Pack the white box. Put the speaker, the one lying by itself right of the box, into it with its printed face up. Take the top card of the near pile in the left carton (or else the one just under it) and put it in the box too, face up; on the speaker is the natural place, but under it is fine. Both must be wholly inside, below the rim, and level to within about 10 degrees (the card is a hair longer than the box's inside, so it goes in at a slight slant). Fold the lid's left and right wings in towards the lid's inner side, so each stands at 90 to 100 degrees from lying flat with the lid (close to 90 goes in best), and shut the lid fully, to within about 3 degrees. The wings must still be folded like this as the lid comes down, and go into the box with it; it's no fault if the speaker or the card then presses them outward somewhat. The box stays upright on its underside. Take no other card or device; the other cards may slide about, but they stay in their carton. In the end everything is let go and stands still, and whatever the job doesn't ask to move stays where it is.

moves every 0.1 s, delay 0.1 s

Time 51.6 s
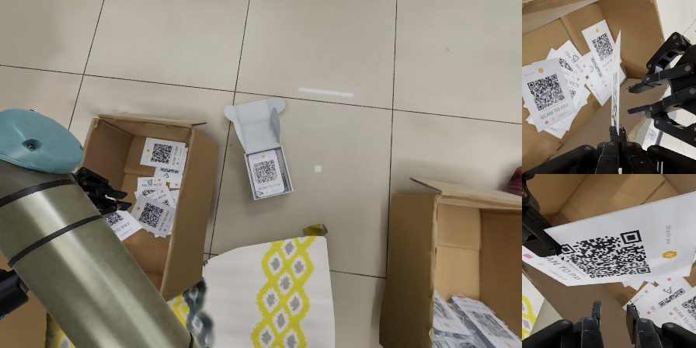C582 R414624250529595485446529579029 L407614230543574551549433555002

R498502526506513514500
R499501529507514515500
R500499531508514517500
R502497533508515518500
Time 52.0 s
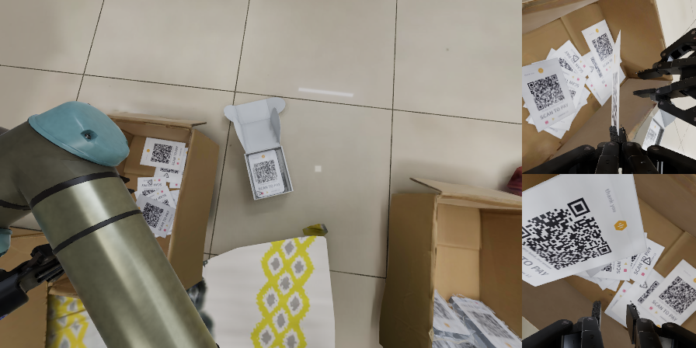C582 R414625259510599490455514588029 L407613230543574551549433555002

R505494534508516520500
R507490534509516521500
R509487533509515522500
R511483531510515522500
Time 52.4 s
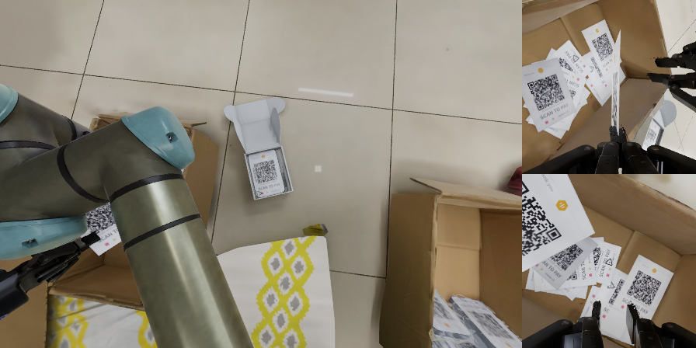C582 R415624272484599501472495596029 L407613230543574551549433555002

R515480529510514522500
R518477525510513522500
R521473521510511522500
R523471516510510521500
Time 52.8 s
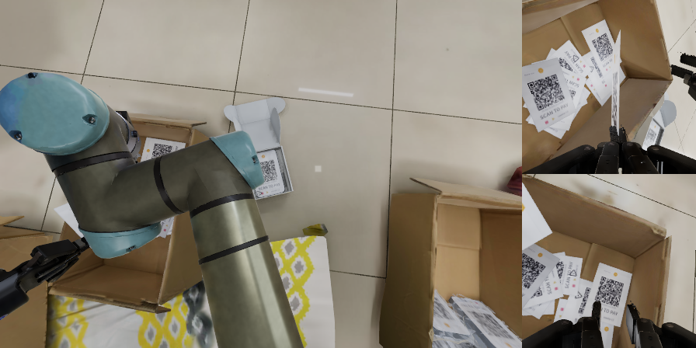C582 R421617282459590517493478597029 L407613230543574551549433555002

R524469510511509520500
R525469504511508519500
R525469498510507518500
R526470493510505517500
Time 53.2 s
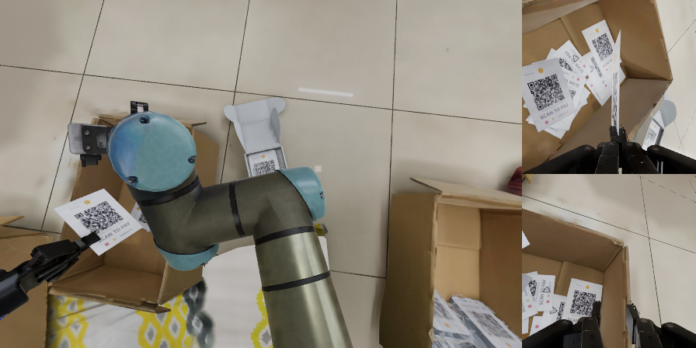C582 R429607285441573534511466593029 L407613230543574551549433555002

R524471490509504515500
R523474487509503514500
R520476485508502512500
R518479483508502510500
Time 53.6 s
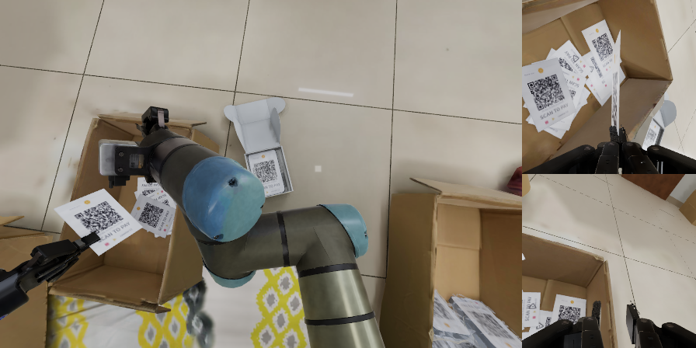C582 R438597282431557545523458588029 L407613230543574551549433555002

R515482484506501508500
R512486485505501507500
R509490489504500505500
R505493492503500503500
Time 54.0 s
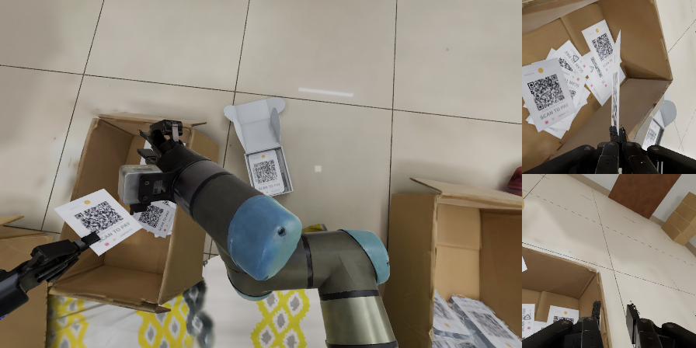C582 R443591276426546549528454584029 L407613230543574551549433555002

R502496497
R500498499
hold
hold
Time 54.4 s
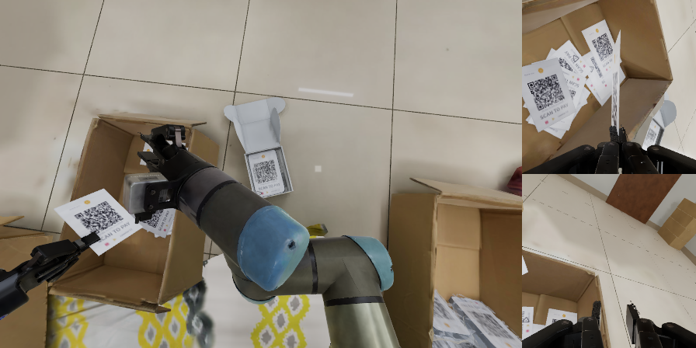C582 R444590275425544550529453584029 L407613230543574551549433555002

hold
L501498504
L504492515497500498498
L508484531493499495498
L513477546490499493498
L519473556488498492498
L525470562486498491498
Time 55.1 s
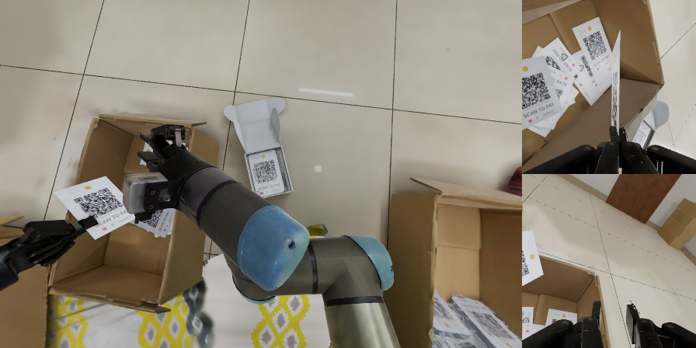C582 R444590275425544550529453584029 L410607241547575546545435561002

L529470565484497491498
L532471563484497491498
L534474559484498493498
L534478551485498493498
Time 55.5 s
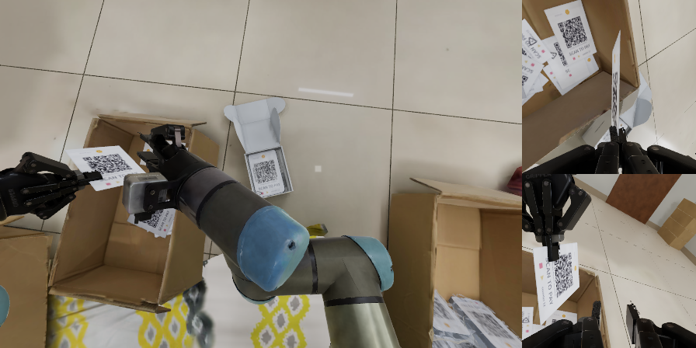C582 R444590275425544550529453584029 L420596264554577533536443574002

L531483542487498495498
L525489530489498496498
L517494519493499498498
L508499508497500499498
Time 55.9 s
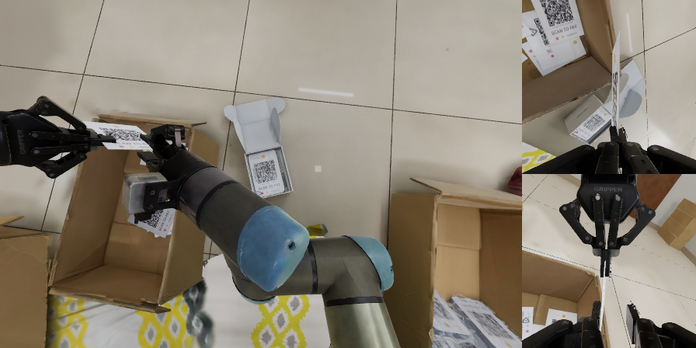C582 R444590275425544550529453584029 L431589278558578522530454583002

L503501502
hold
hold
hold
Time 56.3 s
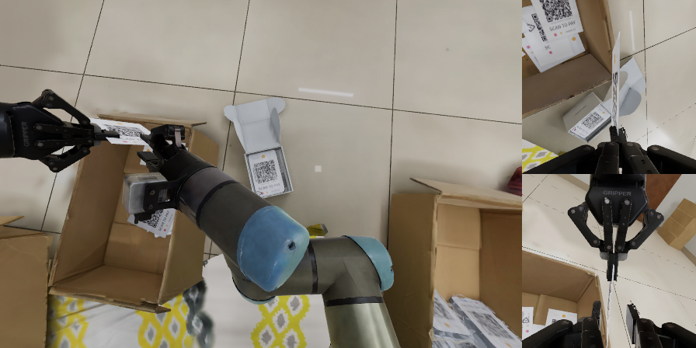C582 R444590275425544550529453584029 L432589279559578521530455584002

R498502501500500500494
R496502502500500500494
R495503503500500500494
R496504503
R496505503
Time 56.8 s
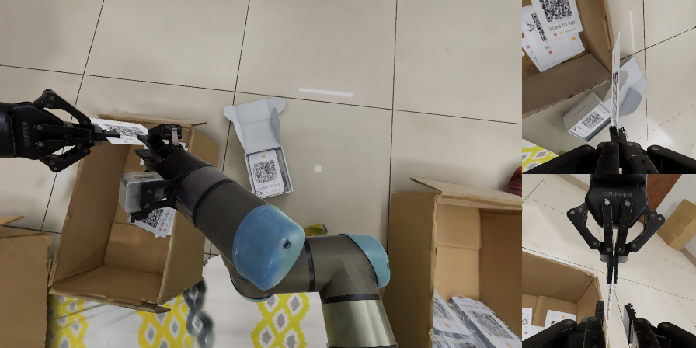C582 R443590276425543550529453583023 L432589279559578521530455584002

R496505503
R496504503
R498503502
R498503502499500500493
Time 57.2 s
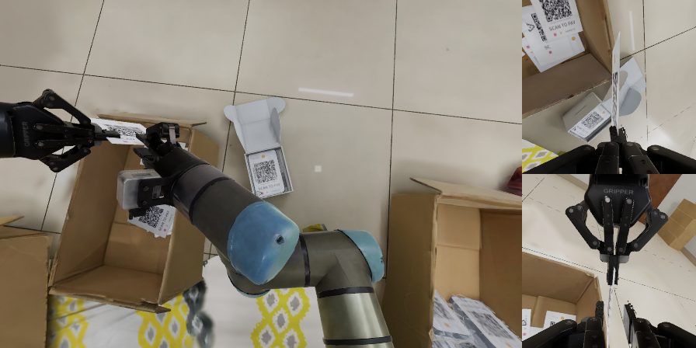C582 R442591277425543550529453583023 L432589279559578521530455584002

R498504502499500500493
R498504502499500500494
R498504502
R498503502
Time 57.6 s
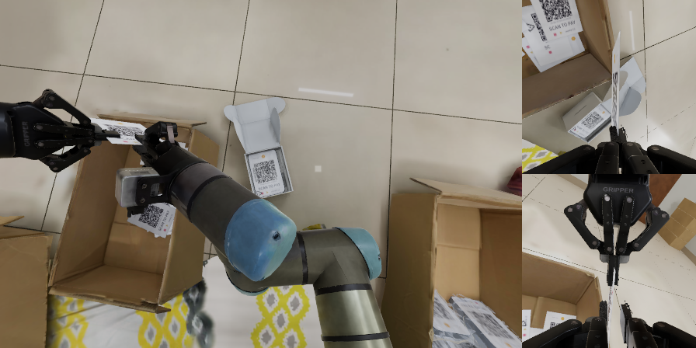C582 R441591277425544550529453584016 L432589279559578521530455584002

R497503502
R498503502
R498503502
R499504501
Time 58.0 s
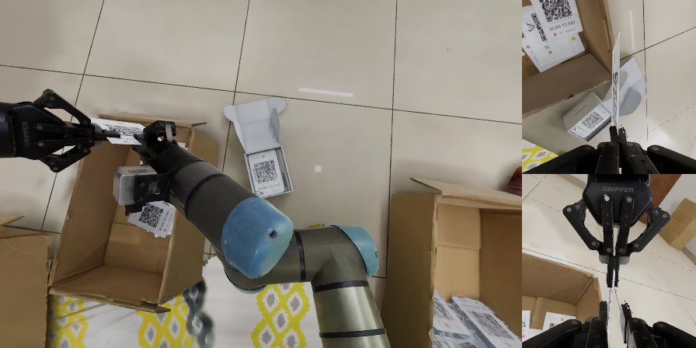C582 R440591278425544550529453584016 L432589279559578521530455584002

R498503501500500500491
R498504501500500500491
R498504502500500500484
R498504502500500500492
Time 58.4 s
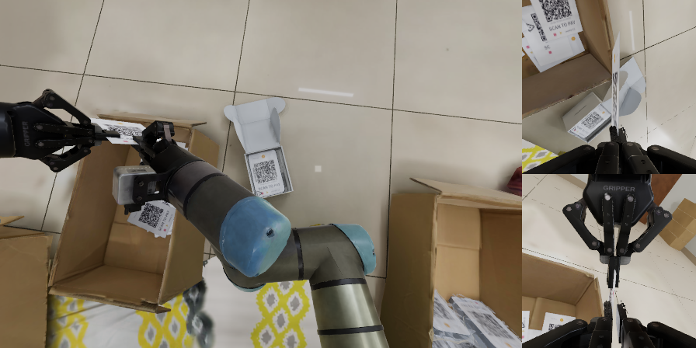C582 R439592278425543550529453583007 L432589280559578521530455584002

R499503502500500500493
R500502501
hold
hold
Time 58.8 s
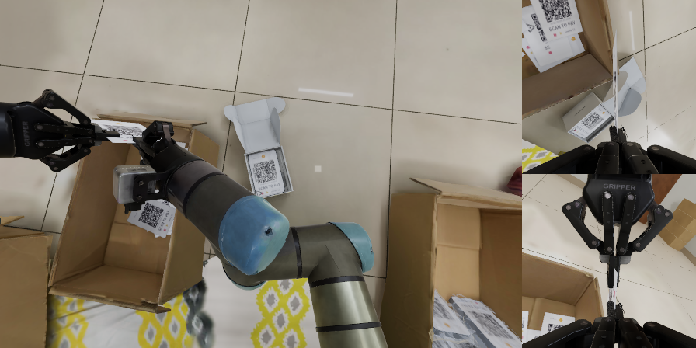C582 R439592278425543551529453583002 L432589280559578521530455584002

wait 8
L500500500499500500523
L499499500499500500523
L496494498500500500540
L492489498501500500540
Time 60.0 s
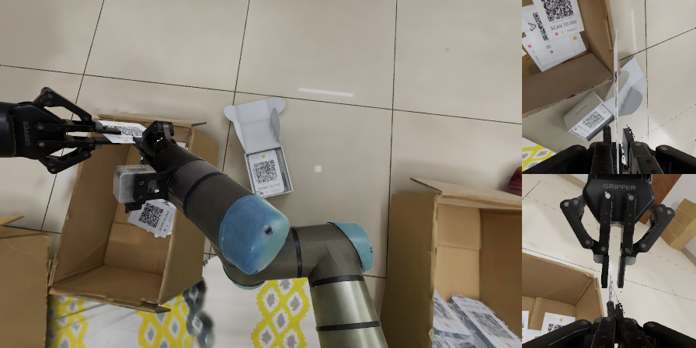C582 R439592278425543550529453583001 L432589279559578520530455584020

L492488497501500500531
L491487497500500500540
L491487497500500500536
L491487497500499500530
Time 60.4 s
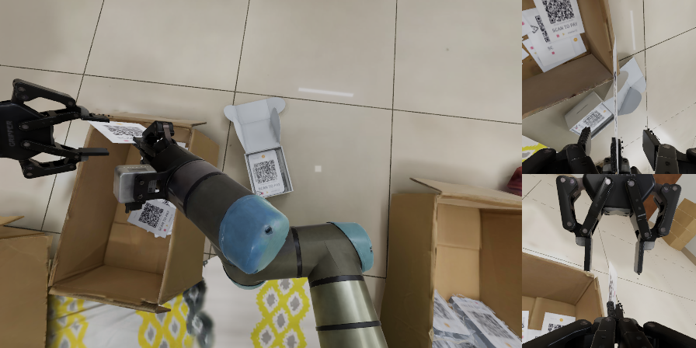C582 R439592278425543550529453583001 L429586278559578520531455584064

L495493499500499500517
L498497499
hold
hold
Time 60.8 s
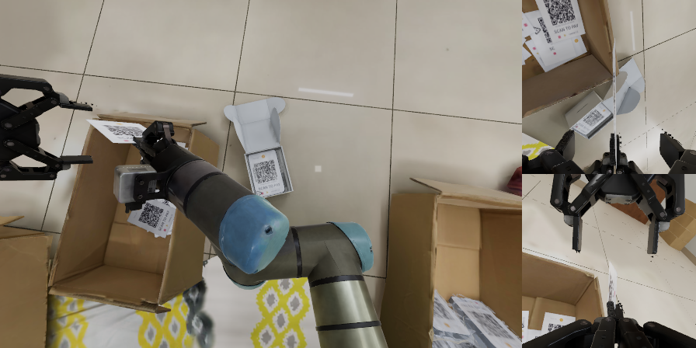C582 R439592278425543550529453583001 L428584278559578521530455584087

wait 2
R504505501501501499498
R517516503505502495498
R536533504510504490498
R556547503515506485498
R570556499518508480498
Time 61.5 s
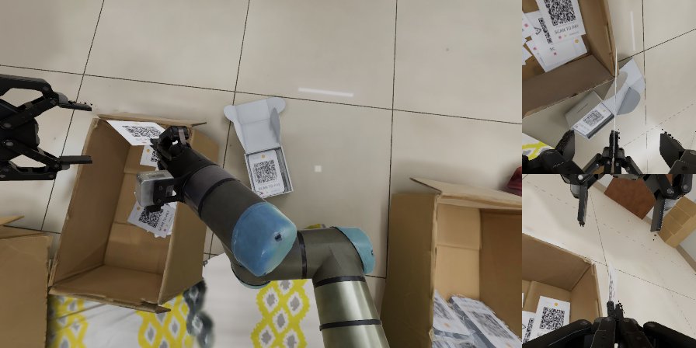C582 R447600279430545556527444578001 L428584278559578521530455584087

R580559492519509476498
R585558483519509473498
R586553474518509472498
R582546467516509472498
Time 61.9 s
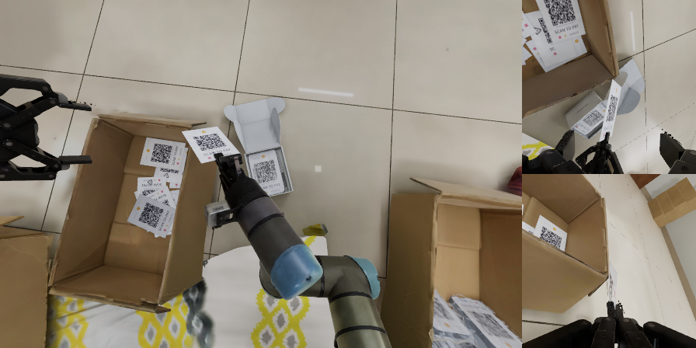C582 R476621276451547573515422560001 L428584278559578521530455584087

R573537463513509473498
R561529463509508476498
R546520469506506481498
R529511479503504488498
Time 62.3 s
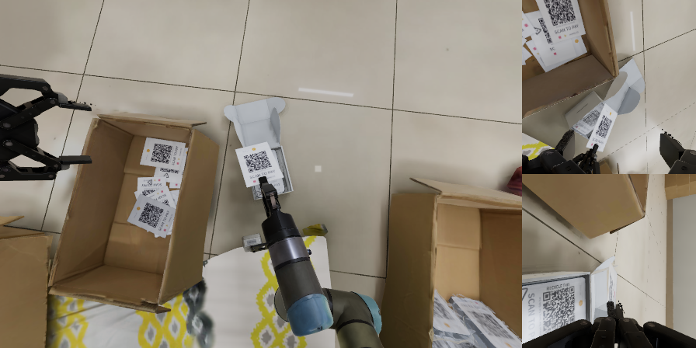C582 R501634263475547584493412547001 L428584278559578521530455584087

R512503490502502495498
R503500497
hold
hold
